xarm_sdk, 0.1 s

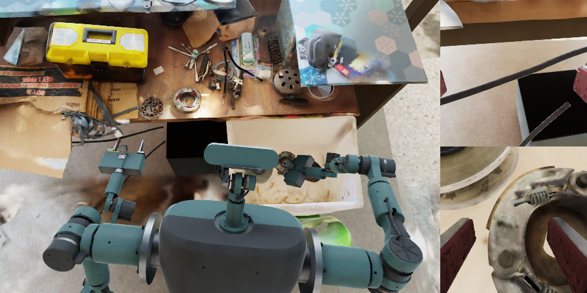R 429 -250 -318, 28 55 -79, 90 -44 0, 48. L 390 416 -30, 94 0 -34, 0 -100 1, 86. Camera -9 30 1100, 35 2 -94, 9 -100 1
right.set_servo_cartesian([429.2, -250.4, -317.7, 179.8, -38.0, 63.8])
right.set_gripper_position(477)
left.set_servo_cartesian([390.1, 415.8, -30.4, 178.3, -70.4, 1.8])
left.set_gripper_position(850)

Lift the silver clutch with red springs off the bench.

right.set_servo_cartesian([428.6, -249.8, -308.3, 179.9, -38.0, 63.7])
right.set_gripper_position(472)
left.set_servo_cartesian([386.5, 412.9, -24.1, 178.5, -70.2, 1.7])
